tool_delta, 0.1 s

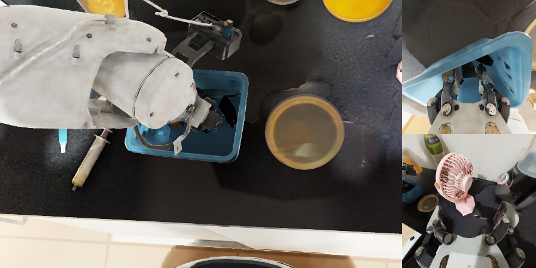R 254 534 182, -30 28 91, 95 4 30, 120. L -160 683 241, 7 98 16, 81 4 -58, 32. Camera 699, -22 93 29, 97 23 0

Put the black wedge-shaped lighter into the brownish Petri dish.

L501500483500500500494
